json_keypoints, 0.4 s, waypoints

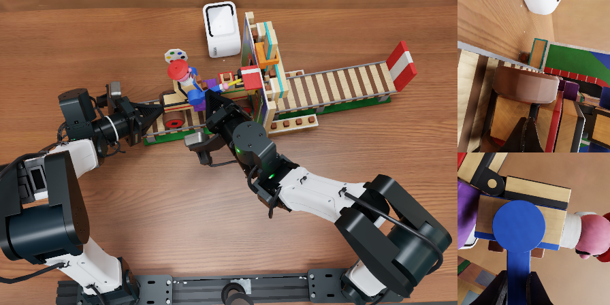R 382 49 198, 88 45 -14, -8 44 90, 13. L 392 175 110, 50 -80 -31, 27 -20 94, 0. Camera 22 33 910, 31 -2 -95, -3 -100 1
{"right": {"points": [276.4, -4.6, 215.2, 383.6, 42.2, 183.7, 380.9, 56.6, 213.2]}, "left": {"points": [331.2, 271.2, 148.0, 394.4, 172.7, 119.8, 389.0, 176.6, 100.9]}}

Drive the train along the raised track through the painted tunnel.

{"right": {"points": [270.8, 3.7, 208.7, 372.9, 60.7, 178.9, 371.0, 70.5, 202.7]}, "left": {"points": [332.1, 265.1, 148.4, 395.6, 166.7, 120.2, 390.0, 170.5, 101.4]}}
